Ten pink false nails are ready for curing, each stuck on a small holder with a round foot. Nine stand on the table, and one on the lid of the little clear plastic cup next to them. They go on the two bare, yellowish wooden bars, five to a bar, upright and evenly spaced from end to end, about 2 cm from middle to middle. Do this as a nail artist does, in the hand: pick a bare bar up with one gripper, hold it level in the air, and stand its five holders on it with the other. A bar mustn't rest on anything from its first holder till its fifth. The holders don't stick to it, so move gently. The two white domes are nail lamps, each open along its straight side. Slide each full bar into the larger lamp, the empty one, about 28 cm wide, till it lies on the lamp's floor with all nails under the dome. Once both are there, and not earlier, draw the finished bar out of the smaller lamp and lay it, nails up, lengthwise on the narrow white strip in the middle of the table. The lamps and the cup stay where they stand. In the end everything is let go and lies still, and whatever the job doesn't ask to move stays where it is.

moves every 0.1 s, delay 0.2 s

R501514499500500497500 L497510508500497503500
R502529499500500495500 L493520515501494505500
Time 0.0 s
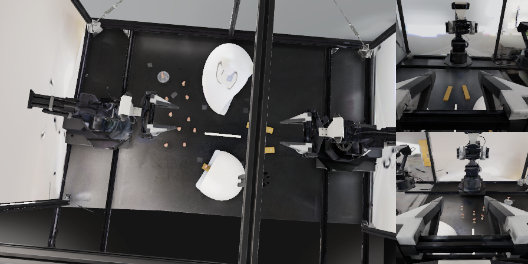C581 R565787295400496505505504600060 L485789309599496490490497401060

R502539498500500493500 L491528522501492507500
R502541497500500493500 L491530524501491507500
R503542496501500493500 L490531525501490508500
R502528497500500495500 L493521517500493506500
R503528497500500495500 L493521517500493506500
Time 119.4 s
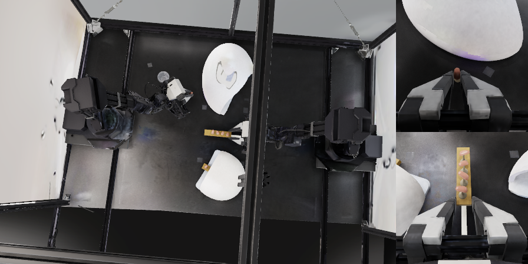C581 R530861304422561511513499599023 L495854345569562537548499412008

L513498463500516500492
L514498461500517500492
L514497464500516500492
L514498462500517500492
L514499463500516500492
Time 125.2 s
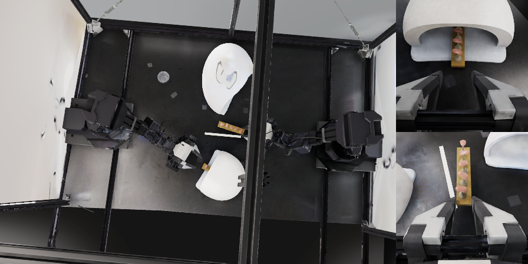C581 R543859308426560530536498593023 L502861277570560461451500413041

R529502516500511500490
R532504522500512500490
R529506528500514500490
R523508533500515500490
R511508535500512499490
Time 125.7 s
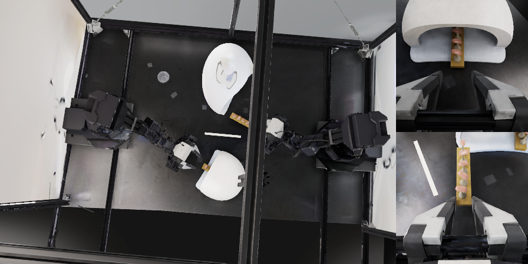C581 R555859314432560543552498585022 L502861277570560460450500413041

R502511534500508498490
R492509529499504498490
R486507522
R485506515
R491506509
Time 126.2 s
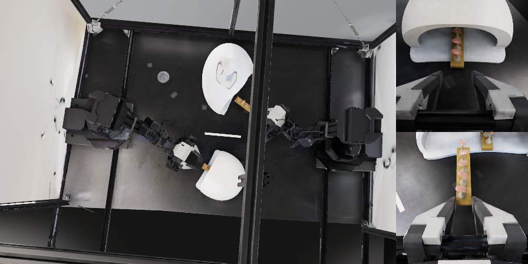C581 R556861328438559552563499577023 L502861277570560460450500413041

R492505507
R493505507
R493505507
R493504507
R494504507
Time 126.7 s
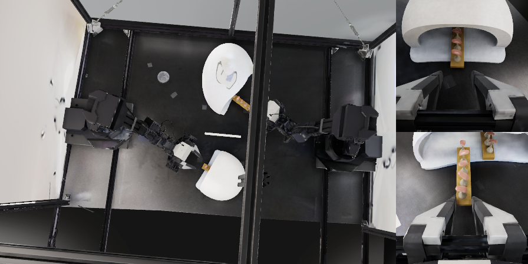C581 R552862331438559551563499577023 L502861277570560460450500413041

R494505507
R495505507
R496504505
R499504503
R500504501
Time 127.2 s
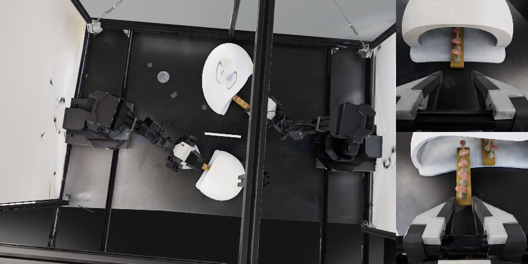C581 R549862334438560551563499577023 L502861277570560460450500413041

R500504501
R500503502
R500503501
R501503501
hold
hold
